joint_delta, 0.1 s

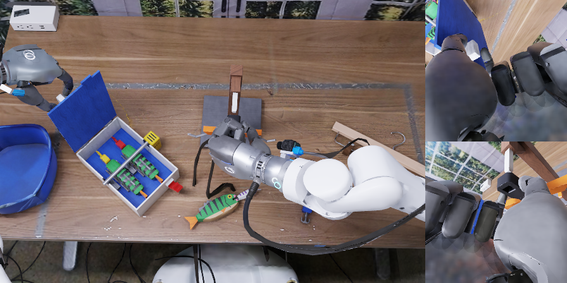R joints -10 -49 -33 -146 -72 59 37, 460 2 352, 97 -3 -26, -3 -100 0, 24, tips -70 -145 225, -70 -180 228, -35 -148 128, -15 -150 123, 1 -156 118. L joints 1 60 28 -51 11 -71 -56, 563 391 284, -1 0 -100, 88 -48 -1, 29, tips -57 151 220, -56 187 220, -27 155 120, -5 155 118, 13 161 109. Camera 53 51 1195, 40 -1 -92, -1 -100 0

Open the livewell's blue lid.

R500500500500500500500476t500500500i500500500 L502504497491496503501502t500501500i500499500
